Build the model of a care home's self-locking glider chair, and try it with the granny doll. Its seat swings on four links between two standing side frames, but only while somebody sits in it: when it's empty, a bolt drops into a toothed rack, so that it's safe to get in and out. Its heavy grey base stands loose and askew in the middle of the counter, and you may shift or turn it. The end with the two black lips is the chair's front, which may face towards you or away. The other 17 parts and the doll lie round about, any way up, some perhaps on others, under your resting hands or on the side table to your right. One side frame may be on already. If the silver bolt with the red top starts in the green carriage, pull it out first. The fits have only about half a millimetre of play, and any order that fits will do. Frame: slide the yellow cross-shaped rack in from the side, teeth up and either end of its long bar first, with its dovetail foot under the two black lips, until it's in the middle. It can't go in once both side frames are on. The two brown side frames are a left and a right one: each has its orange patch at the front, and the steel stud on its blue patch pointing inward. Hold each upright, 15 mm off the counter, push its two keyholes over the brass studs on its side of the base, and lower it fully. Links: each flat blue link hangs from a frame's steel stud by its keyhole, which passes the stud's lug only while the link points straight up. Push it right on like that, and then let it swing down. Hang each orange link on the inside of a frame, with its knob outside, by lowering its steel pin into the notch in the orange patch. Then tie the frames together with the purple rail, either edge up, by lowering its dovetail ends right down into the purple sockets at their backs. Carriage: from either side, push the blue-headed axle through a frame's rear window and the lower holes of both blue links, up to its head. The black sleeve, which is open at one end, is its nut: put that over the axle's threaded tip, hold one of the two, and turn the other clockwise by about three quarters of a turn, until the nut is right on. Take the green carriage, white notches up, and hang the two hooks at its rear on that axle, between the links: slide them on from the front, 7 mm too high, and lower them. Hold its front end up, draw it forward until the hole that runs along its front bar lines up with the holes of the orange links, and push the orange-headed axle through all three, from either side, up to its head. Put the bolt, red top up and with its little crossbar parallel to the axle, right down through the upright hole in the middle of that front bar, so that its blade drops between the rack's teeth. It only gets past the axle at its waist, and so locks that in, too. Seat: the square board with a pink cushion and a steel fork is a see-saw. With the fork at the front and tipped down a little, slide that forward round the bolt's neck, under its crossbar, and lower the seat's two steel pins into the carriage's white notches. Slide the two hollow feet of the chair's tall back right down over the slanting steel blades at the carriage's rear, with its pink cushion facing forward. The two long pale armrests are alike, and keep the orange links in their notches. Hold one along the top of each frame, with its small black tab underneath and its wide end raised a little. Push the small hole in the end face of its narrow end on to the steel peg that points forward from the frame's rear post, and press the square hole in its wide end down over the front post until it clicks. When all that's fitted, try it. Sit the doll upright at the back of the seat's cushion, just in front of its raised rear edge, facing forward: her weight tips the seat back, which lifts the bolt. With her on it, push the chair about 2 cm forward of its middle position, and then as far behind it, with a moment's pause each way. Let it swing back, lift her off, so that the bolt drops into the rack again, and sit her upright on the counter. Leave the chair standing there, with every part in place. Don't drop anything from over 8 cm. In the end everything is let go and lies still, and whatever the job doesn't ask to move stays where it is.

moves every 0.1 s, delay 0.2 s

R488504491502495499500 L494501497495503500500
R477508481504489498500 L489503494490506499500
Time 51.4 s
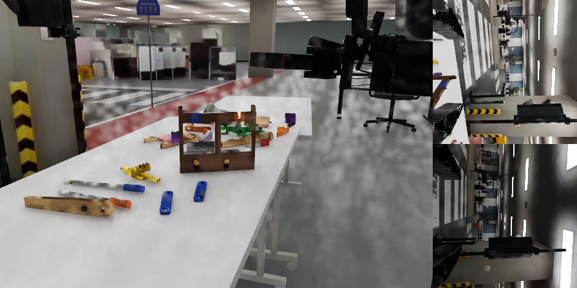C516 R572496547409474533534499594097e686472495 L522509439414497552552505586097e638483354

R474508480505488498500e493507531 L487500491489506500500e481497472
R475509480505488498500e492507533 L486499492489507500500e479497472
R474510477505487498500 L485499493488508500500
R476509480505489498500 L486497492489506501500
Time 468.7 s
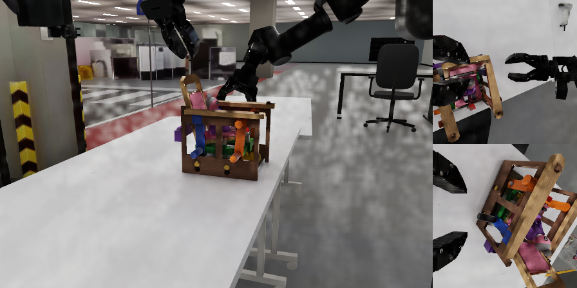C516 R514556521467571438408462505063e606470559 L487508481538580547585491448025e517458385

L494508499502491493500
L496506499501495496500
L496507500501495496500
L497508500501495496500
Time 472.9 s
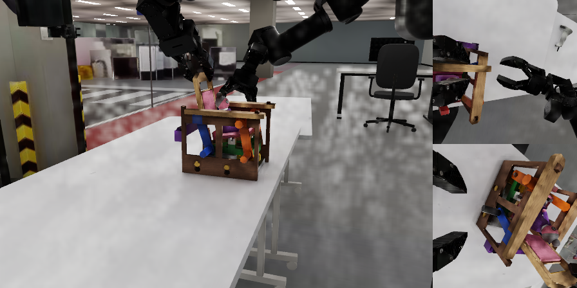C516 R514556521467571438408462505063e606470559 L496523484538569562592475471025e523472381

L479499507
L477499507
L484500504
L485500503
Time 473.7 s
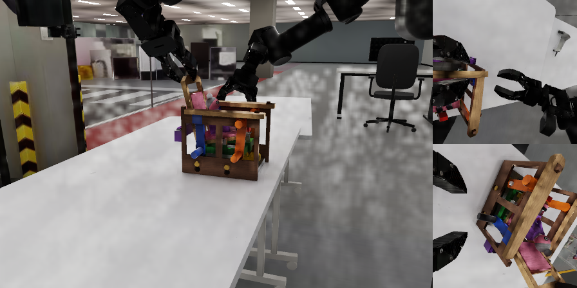C516 R514556521467571438408462505063e606470559 L485523488539568562592474470025e521467391

L491500502
L490499502
L490499502
L491499502
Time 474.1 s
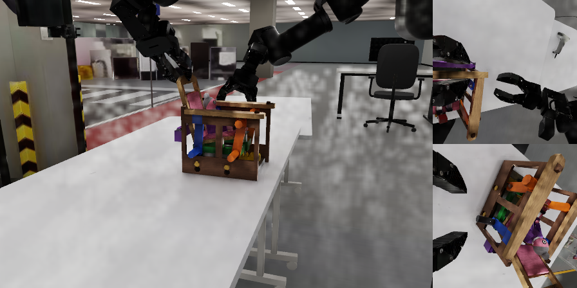C516 R514556521467571438408462505063e606470559 L483523489539568562592474470025e521466395

L492500502
L491500501
L493499501
L495499500
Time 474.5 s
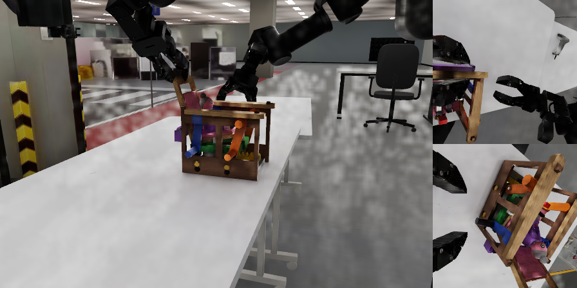C516 R514556521467571438408462505063e606470559 L480523490539568562592474470025e520464398

L497499500
L497499500
L497499500
L497499500
L498500500
hold
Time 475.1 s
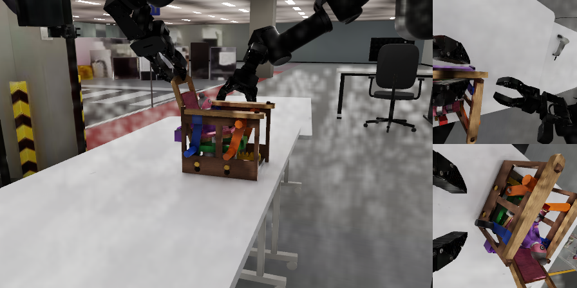C516 R514556521467571438408462505063e606470559 L479523490539569561592474470025e520464399

hold
L502500499
L505500498
L511500496
L514501496
L512501497
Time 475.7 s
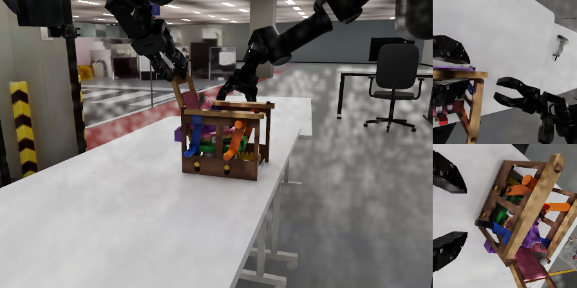C516 R514556521467571438408462505063e606470559 L480523489538569561592475471025e520464397

L510500498
L509500497
L509500497
L509500498
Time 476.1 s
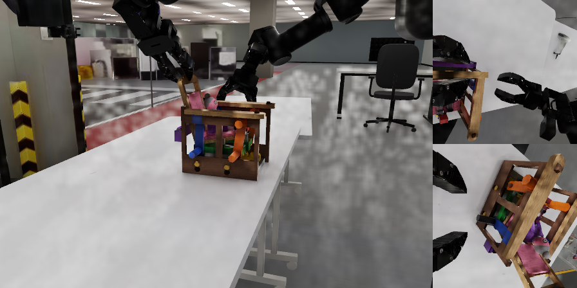C516 R514556521467571438408462505063e606470559 L484523488538569561592475471025e521467392

L507500499
L507500498
L508500497
L506500498
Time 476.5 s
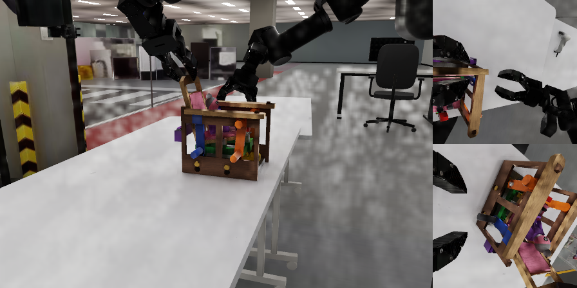C516 R514556521467571438408462505063e606470559 L486523487538569561592475471025e521468389

L504500500e499497496
Le498497497
hold
hold
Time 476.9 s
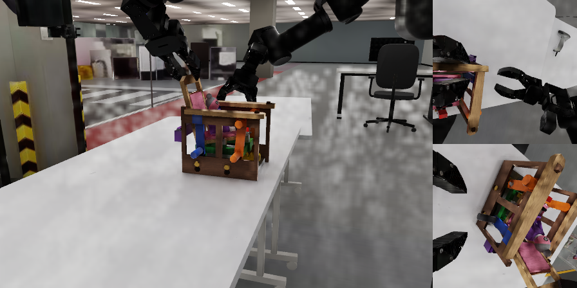C516 R514556521467571438408462505063e606470559 L488523487538569562592475471025e521468388

hold
L498498498
L495495497
L490489490
L488484485
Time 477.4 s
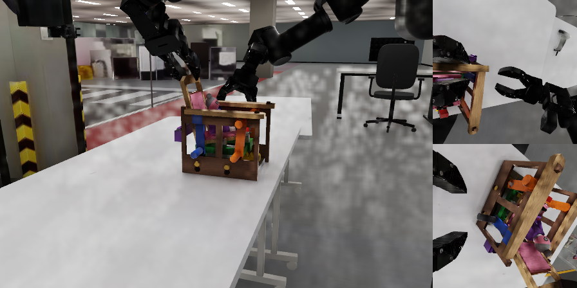C516 R514556521467571438408462505063e606470559 L488522487539569561592475470025e521467387

L488481483
L489479485
L493487491
L498495498
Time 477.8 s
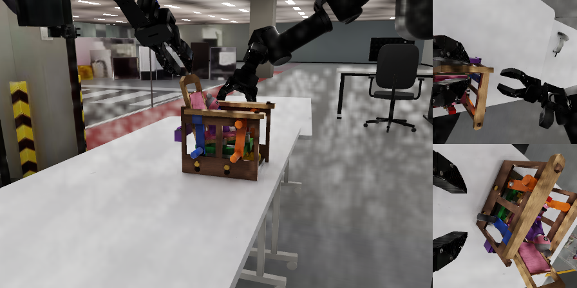C516 R514556521467571438408462505063e606470559 L483516481539569561592475471025e519464384

hold
hold
hold
hold
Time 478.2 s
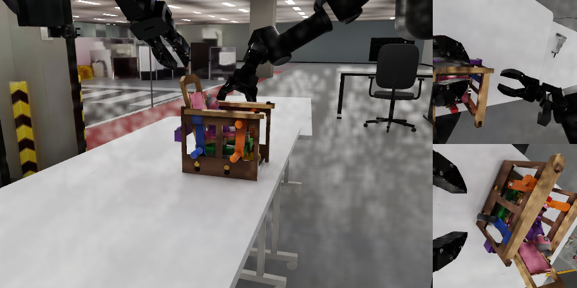C516 R514556521467571438408462505063e606470559 L482514479538569561592475471025e519463383

L504496500499506504532
L507492500498512509532
L508489502497515512524
L508489501497515512508
L509490501497515512500
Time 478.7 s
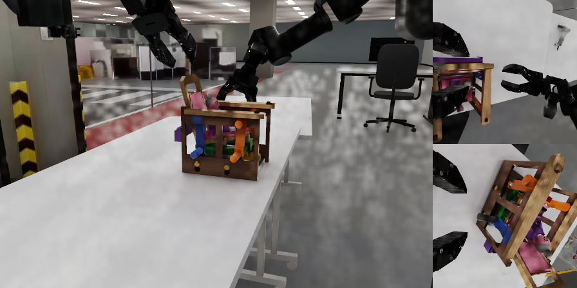C516 R514556521467571438408462505063e606470559 L484512479539573556590482461051e518461383

L509492501497515511500
L509493501497515511500
L508494501497515512500
L509496502497515512500
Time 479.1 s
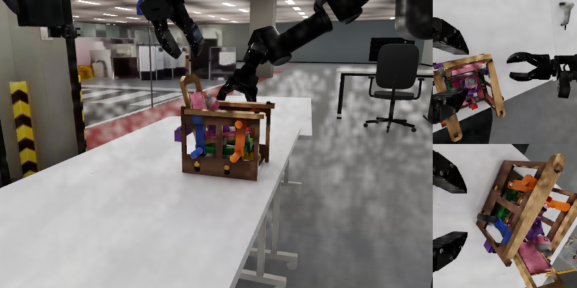C516 R514556521467571438408462505063e606470559 L487509479537582544582494443056e516456384

L509498502497515511500
L510499501497515511500
L509499501497515511500
L510499501496515511500
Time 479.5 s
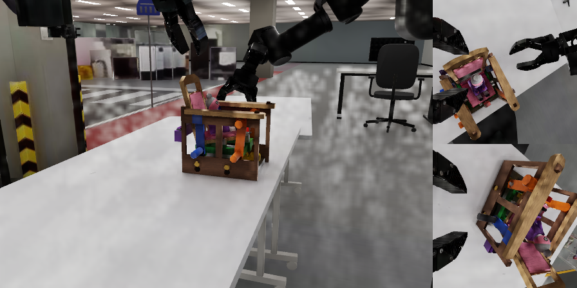C516 R514556521467571438408462505063e606470559 L491507479531589533568504427056e515453385

L509500502496515512500
L510500502497516512500
L509500501497515511500
L509502501497515511500
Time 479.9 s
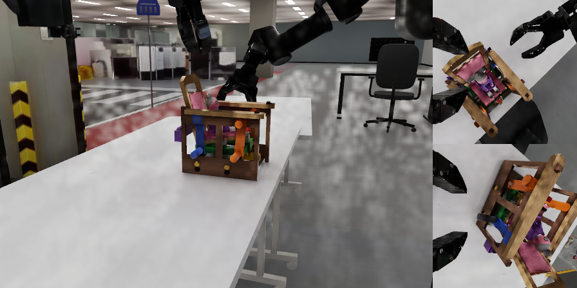C516 R514556521467571438408462505063e606470559 L494507480521595523549510414056e515450386

L509503502497515511500e498487503
L510507501497515511500e498488503
L508509501496515512500
L509515501496516511500
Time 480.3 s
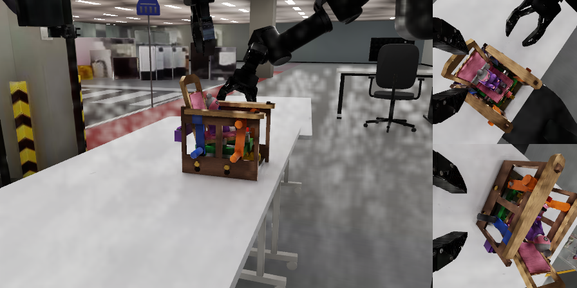C516 R514556521467571438408462505063e606470559 L497508480509598515528512405056e514447387

L510517502497516511500
L510524501497515511500
L511530501497515511500
L510534500496514510500
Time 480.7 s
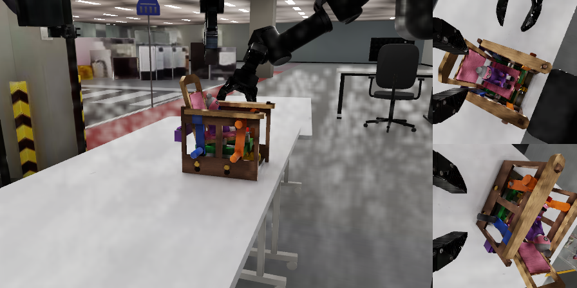C516 R514556521467571438408462505063e606470559 L500515480495599510504510401056e514446389

L510533500496512508500
L508527500498509506500
L505515500499505503500
L505513500499505502500
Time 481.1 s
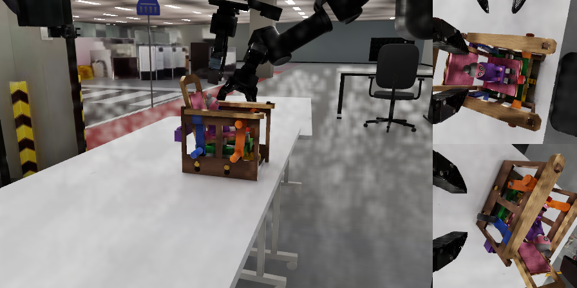C516 R514556521467571438408462505063e606470559 L503527481482598508485505401056e515448391

L503514501499505504500
L504515499498504503500
L505512500499504502500
L503509501499504502500e502509501
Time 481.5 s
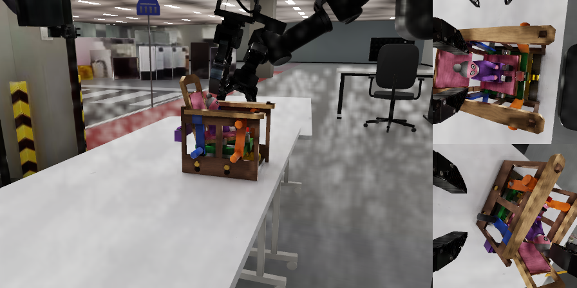C516 R514556521467571438408462505063e606470559 L504532481478597508478503402056e515450392

L503509500499503502500e502509501
L503508501500502501500
L502508501500502502500
L503508500499503502500
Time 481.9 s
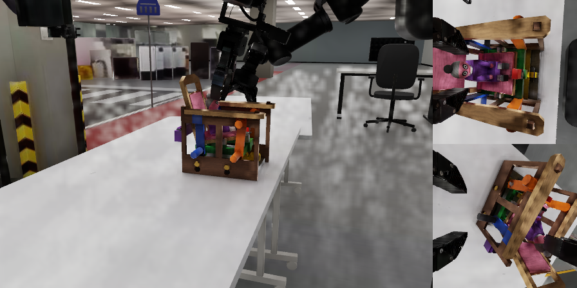C516 R514556521467571438408462505063e606470559 L505536481475597508474501403056e516453393

L503505500
L501502501
hold
hold
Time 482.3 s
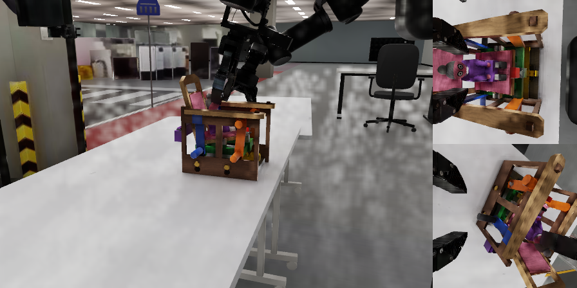C516 R514556521467571438408462505063e606470559 L505538481474596508471500404056e516453394

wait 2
L497513501
L494524503499499500500
L495524500
L496516500
L496513500
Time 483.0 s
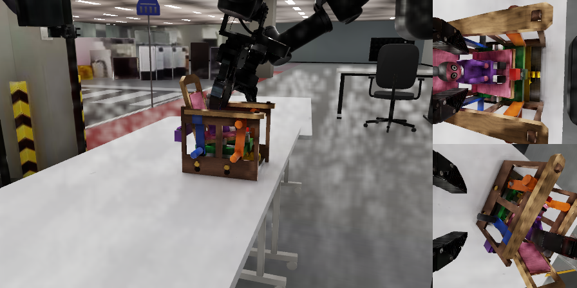C516 R514556521467571438408462505063e606470559 L504544482474596507472500404056e517455396

L496512501
L498508500499500500460e503509501
L499503499499500500460e502507499
L501500501500499499460
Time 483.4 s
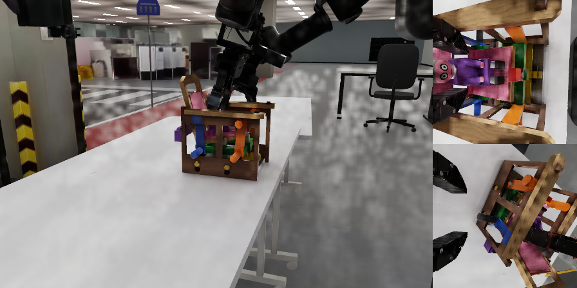C516 R514556521467571438408462505063e606470559 L502549482473596507472499404051e518458397

L501500500500499500460
L501500500500500500460
L501500500500500500460
L502499500
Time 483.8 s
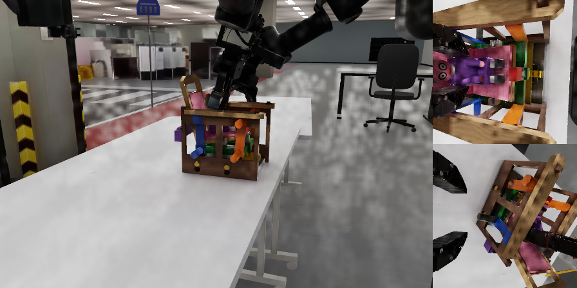C516 R514556521467571438408462505063e606470559 L502550482473596506472498404046e518459397

L504499499
L504497499
L502494499
L502488499
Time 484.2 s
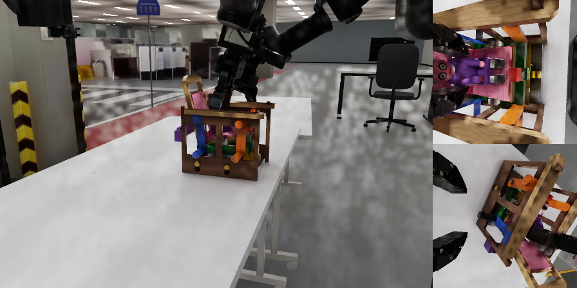C516 R514556521467571438408462505063e606470559 L503549482473596506472498404046e518459397

L503483499
L504472500
L507463499
L503474501e498497492
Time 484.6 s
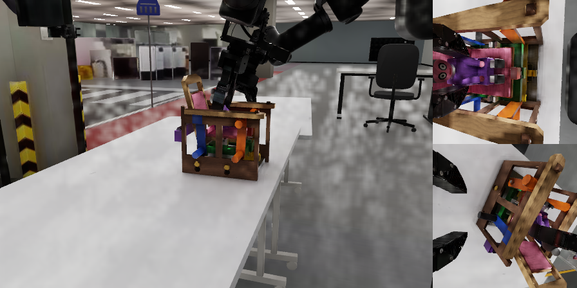C516 R514556521467571438408462505063e606470559 L506545481474596505472498404046e518458396

L500490502e500503495
hold
hold
L498498501
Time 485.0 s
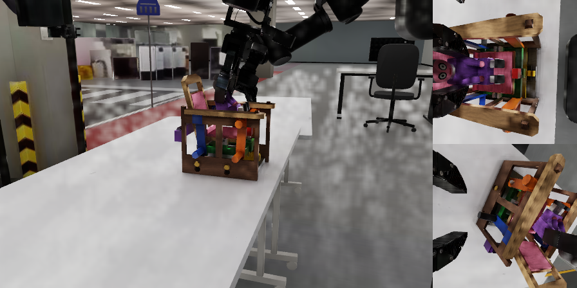C516 R514556521467571438408462505063e606470559 L507537481474596506472498404046e517457393

L498498500
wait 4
L497477496
L494455491501500501490
L486460484503500503490
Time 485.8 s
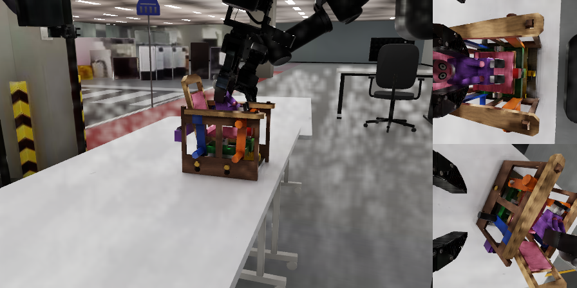C516 R514556521467571438408462505063e606470559 L507536480474596505472498404046e517456392

L484479476502501503490
L484489471501500503490
L483492472502500504490
L483497471502501504490
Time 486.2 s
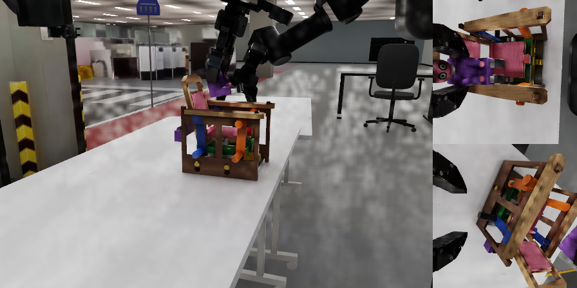C516 R514556521467571438408462505063e606470559 L501523472471595507473499404046e515450382

L483500469501500503490
L491501480
L490500481501500502490
L486500475501501503490
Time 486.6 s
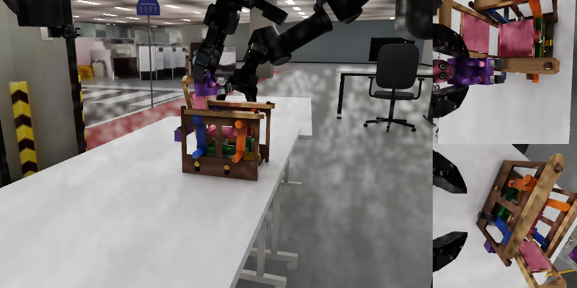C516 R514556521467571438408462505063e606470559 L494522460466593509473500404046e516448369

L481501467501500504490
L490500481e507503480
L491505481500500502490e508505482
L487509476501500503490
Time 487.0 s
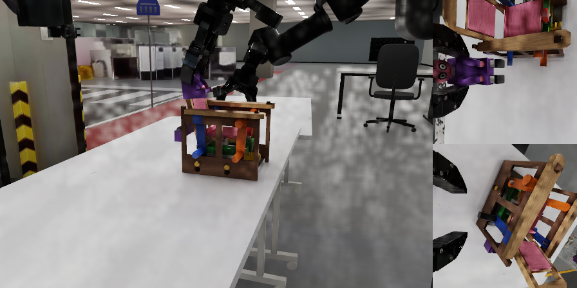C516 R514556521467571438408462505063e606470559 L488522450461592511472500404046e519447359

L483512468501499503490
L492508481
L496517487
L494527487501500501490
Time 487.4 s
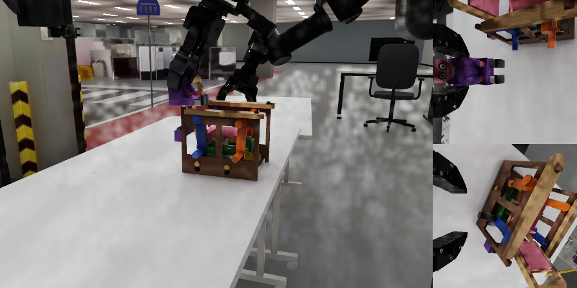C516 R514556521467571438408462505063e606470559 L482525441457590512473500404046e523448351

L492534479
L496522487
L498523494500500500490
L498531497
